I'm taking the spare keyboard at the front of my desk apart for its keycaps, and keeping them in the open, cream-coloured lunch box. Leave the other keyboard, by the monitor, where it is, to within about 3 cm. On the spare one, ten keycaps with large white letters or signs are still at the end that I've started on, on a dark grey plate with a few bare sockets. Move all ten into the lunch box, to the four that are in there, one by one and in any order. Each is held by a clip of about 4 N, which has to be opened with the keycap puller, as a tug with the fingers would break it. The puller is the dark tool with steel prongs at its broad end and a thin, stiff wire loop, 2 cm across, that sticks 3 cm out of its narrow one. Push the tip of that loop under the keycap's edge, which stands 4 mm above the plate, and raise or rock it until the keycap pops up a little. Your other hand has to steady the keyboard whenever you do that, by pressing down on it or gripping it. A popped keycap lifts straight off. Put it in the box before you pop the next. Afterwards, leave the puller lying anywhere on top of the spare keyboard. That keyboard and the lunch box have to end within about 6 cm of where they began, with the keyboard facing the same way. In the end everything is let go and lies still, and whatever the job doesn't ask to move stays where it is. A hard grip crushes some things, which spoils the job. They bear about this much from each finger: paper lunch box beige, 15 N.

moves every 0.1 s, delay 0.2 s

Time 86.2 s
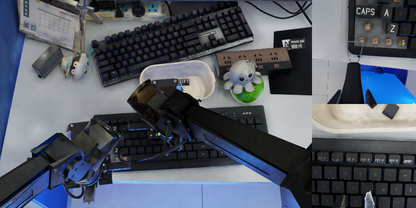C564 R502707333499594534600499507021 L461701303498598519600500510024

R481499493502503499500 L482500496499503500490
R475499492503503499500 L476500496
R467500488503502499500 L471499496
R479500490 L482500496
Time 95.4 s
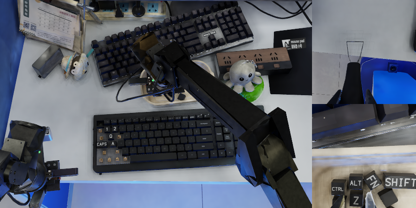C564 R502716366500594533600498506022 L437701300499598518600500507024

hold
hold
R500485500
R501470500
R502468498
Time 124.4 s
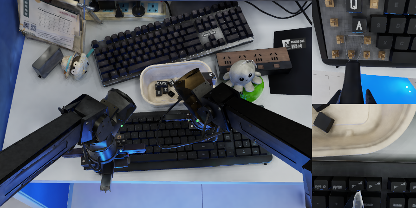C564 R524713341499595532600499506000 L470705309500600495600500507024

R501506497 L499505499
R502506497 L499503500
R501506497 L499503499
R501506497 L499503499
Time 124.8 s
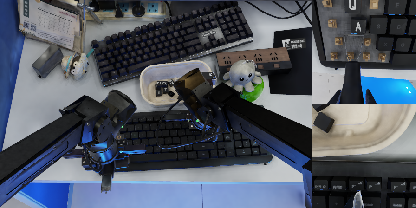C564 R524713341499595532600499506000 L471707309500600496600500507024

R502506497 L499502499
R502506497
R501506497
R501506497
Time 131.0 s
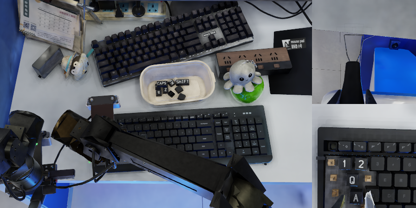C564 R470710327500591543600497506021 L436701294501600495600500507024

hold
R501497500
R501497500
R501498500
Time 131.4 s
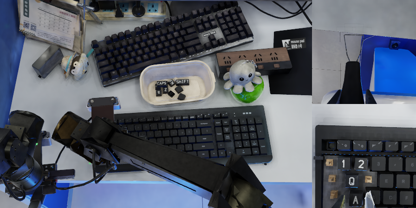C564 R470711327500590543600497506021 L436701294501600495600500507024

hold
hold
hold
hold
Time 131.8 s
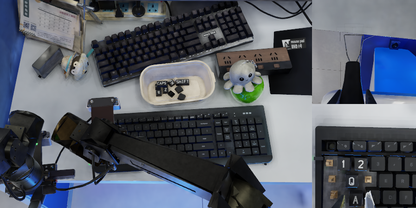C564 R470711327500590544600497506021 L436701294501600495600500507024

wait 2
R500503500
R500507501
R499507502
R498506502
R498504502
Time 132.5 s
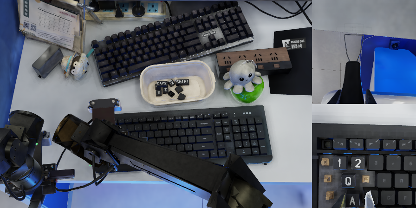C564 R471712327501590543600496506021 L436701294501600495600500507024

R499503502
R499502501
R499502501
R500502501500499501490
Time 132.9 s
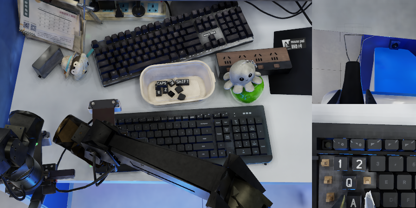C564 R471713327501590544600496506021 L436701294501600495600500507024

R499501501500499501490
R499499501500500501493
hold
R501498501
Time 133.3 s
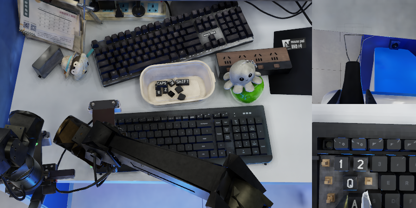C564 R470714327500590544600497506015 L436701294501600495600500507024

R501497501
R500495500500500500506
R500493500
R500491500
R500490501
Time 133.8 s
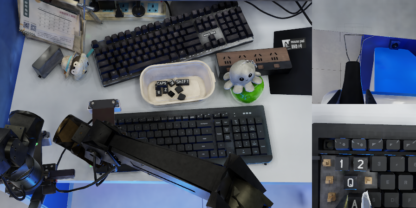C564 R470713327500590544600497506015 L436701294501600495600500507024

R501493501
R501497500
R500498499
R500498499
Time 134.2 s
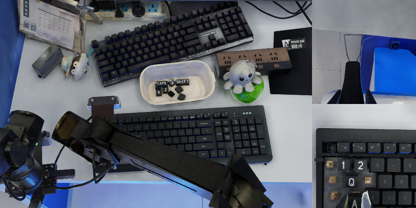C564 R470710328500590544600497505015 L436701294501600495600500507024

R500498499
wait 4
R511488511499499500500
R522477522
R528481530497500500500
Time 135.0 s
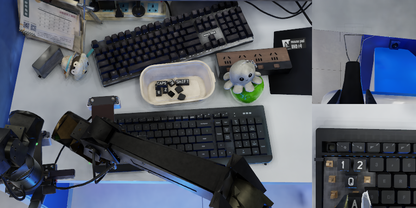C564 R471710328500590544600497506014 L436701294501600495600500507024

R528492530495500500500
R524500525494499499500
R523500523495498500500
R523500525495498501500
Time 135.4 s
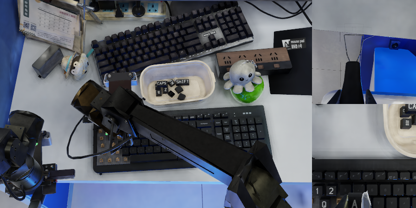C564 R481703339501591541600497504014 L436701294501600495600500507024

R523500525495498501500
R523498526495499501500
R524501525495499500500
R524504524494498500500
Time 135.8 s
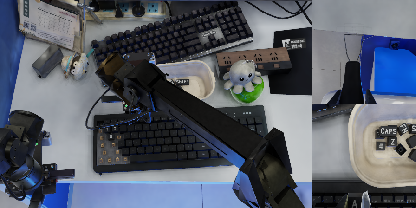C564 R490702348501593537600497505014 L436701294501600495600500507024

R520515520494498500500
R515522515495498500500
R509523510496498500500
R502522506
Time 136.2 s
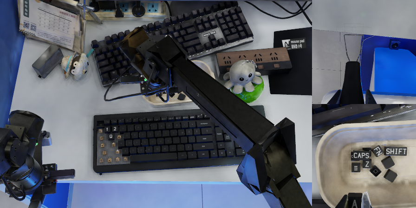C564 R500702359501595533600497505014 L436701294501600495600500507024

R498521502
R496520500
R496517501
R496514501
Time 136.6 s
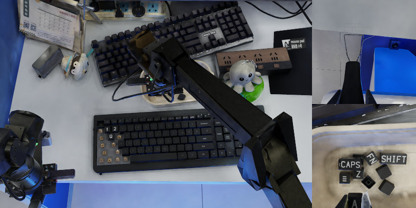C564 R502708361502595531600496506014 L436701294501600495600500507024

R497511500
R498511500
R498511500
R497512500
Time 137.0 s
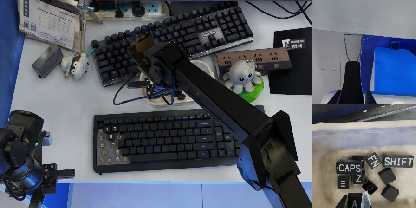C564 R502712361502595531600497506014 L436701294501600495600500507024

R497512500
R498510500499500501514
R498508500499500501507
R498507500
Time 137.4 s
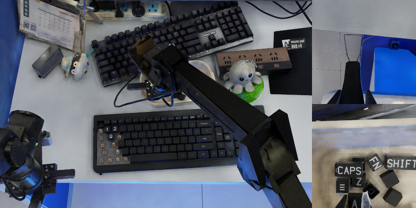C564 R502715361501595531600497506017 L436701294501600495600500507024

R498506500
R498506499
R498506499
R498505499
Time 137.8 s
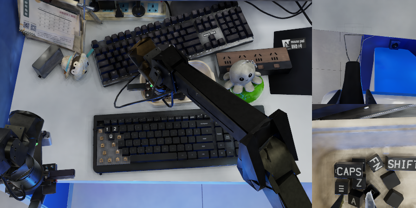C564 R502715361501595531600497506022 L436701294501600495600500507024

R499503500
hold
hold
hold
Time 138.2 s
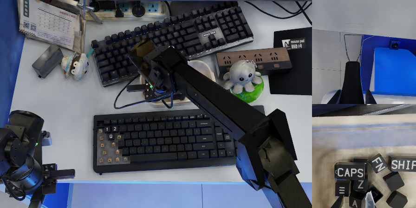C564 R501716361501595530600497506022 L436701294501600495600500507024

hold
R501485500 L511499506
R501470499 L522499512499500499490
R502461498 L526499515
R513471486499500500493 L528499515
R523482476499500499493 L530499516499498500490
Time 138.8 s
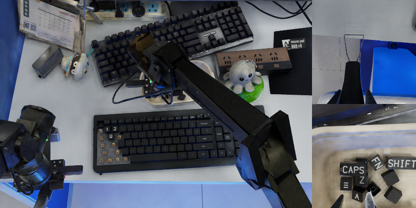C564 R501710362500595531600498506022 L441701297500600494600500505024

R524487478 L528500515
R522489481502500502493 L526500514
R524494479502499502493 L527499514
R525496477 L527499514499498499490
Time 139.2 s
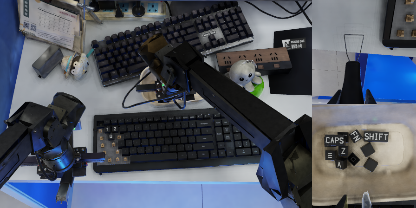C564 R509704353502596528600497505014 L451701304500600493600501505024

R524500478502499501493 L528499514
R522504480502500501493 L527499513
R518506484 L525499511
R511502491 L516500506
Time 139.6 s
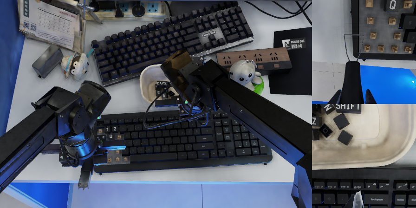C564 R520705344501596529600497506000 L462700310500600493600500506024

R504505497 L511501503
R500510500 L508502502
R499512500 L508502502
R499510501 L507501502
